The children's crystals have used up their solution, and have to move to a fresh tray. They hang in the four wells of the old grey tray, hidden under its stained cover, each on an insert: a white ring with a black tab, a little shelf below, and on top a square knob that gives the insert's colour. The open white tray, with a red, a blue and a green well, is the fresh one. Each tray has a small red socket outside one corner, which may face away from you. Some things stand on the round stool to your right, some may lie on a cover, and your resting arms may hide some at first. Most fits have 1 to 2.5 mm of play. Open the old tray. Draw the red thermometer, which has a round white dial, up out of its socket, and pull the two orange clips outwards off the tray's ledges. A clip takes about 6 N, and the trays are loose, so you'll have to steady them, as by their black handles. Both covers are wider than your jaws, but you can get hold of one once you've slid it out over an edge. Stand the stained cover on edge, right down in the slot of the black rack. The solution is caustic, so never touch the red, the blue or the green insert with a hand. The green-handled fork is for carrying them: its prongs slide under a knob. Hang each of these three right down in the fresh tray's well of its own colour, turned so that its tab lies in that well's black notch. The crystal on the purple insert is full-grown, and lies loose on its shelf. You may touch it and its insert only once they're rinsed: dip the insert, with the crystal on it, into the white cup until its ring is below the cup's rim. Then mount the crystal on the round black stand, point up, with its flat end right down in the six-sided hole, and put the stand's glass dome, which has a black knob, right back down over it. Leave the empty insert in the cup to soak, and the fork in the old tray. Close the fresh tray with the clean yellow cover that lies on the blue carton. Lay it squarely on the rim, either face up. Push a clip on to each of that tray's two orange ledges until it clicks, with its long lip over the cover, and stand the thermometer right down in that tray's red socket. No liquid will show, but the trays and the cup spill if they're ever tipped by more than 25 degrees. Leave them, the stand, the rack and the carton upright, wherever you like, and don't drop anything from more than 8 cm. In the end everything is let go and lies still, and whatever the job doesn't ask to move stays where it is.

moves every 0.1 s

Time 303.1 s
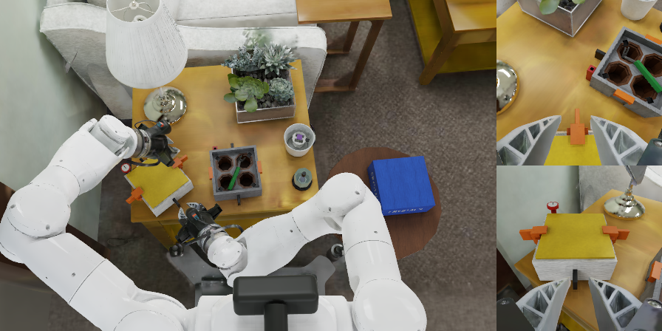C569 R444821339449558564578500562026e546738317 L437809380539586532563500422029e397696296

R498499499 L502499500
R498500498 L502499500
R498500498
R498499498
R497499499
R497499499
R498499499
R497499499
R497500499
R497500499
R497500498
R497499498
R497499498
R497500498
R497500498
R497500498
R498500498
R498500498
R498500498
R498500498
R498500498
R498500499
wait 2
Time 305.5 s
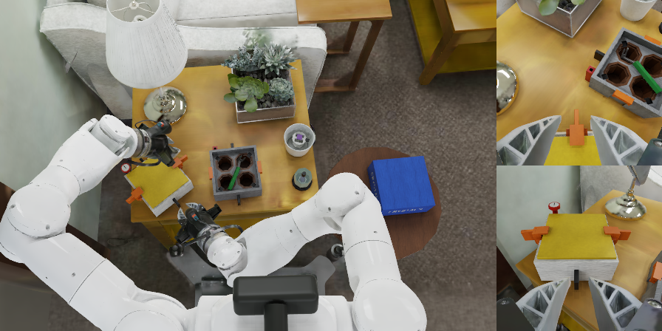C569 R444821338449557564578500563026e546738317 L437809380539586531562500422029e397695296

hold
hold
hold
hold
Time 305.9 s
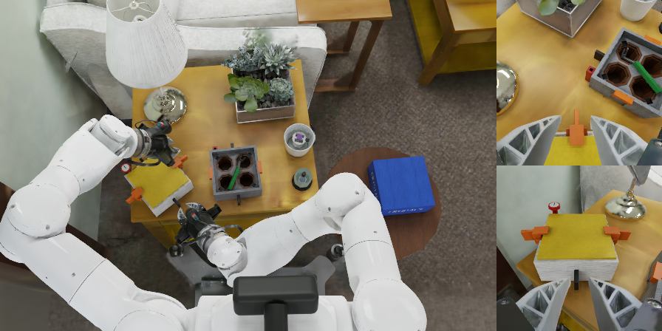C569 R444821338449557564578500563026e546738317 L437809380539586531562500422029e397695296

hold
hold
hold
hold
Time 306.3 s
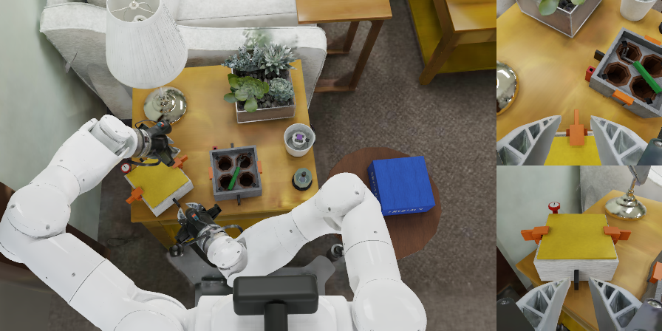C569 R444821338449557564578500563026e546738317 L437809380539586531562500422029e397695296

hold
hold
hold
